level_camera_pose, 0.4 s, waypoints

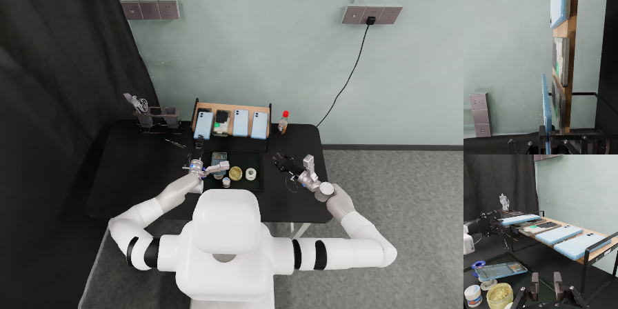R 223 1068 649, -73 0 68, 68 0 73, 22. L -132 1079 762, 10 0 99, 3 100 -1, 5. Camera 1263, 1 85 53, 100 -1 0
R556767412427500568568500573022 L467770440510500599503600499005

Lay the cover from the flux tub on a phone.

R557767413428500570570500572022 L467771445506499600501600501000
